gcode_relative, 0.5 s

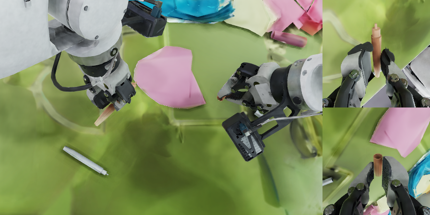R 393 -80 58, 17 39 -91, 58 70 41, 12. L 351 116 61, -18 -38 -91, -58 -70 41, 10. Camera 137 222 699, 30 -26 -92, 3 -96 28

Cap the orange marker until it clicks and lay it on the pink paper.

T1 G91 G1 X53.1 Y62.5 Z14.1 A12.1 B-15.2 C9.1 S0.0
T2 G91 G1 X11.6 Y-64.5 Z11.5 A-12.0 B14.5 C9.1 S0.0
